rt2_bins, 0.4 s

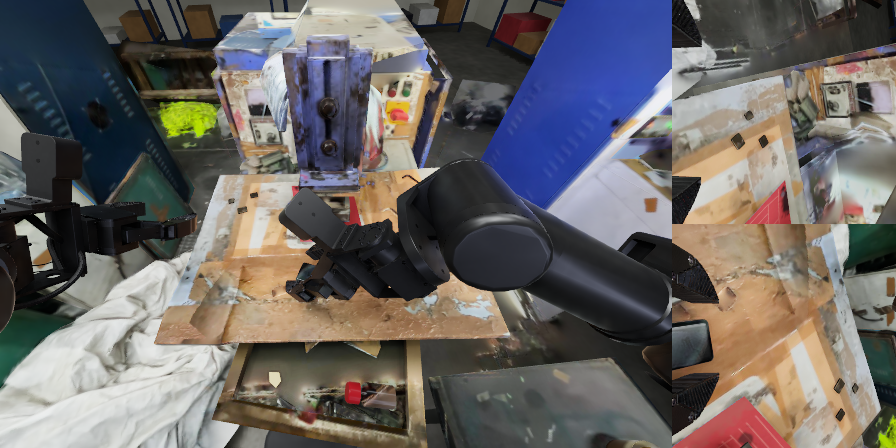R 385 94 55, 37 55 -75, 88 -47 9, 63. L 478 350 116, 78 -18 -60, -23 -97 -2, 105. Camera 151 30 482, 63 0 -78, 0 -100 0

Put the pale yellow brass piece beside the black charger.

0 84 141 127 128 120 85 129 128 128 128 128 128 128 0
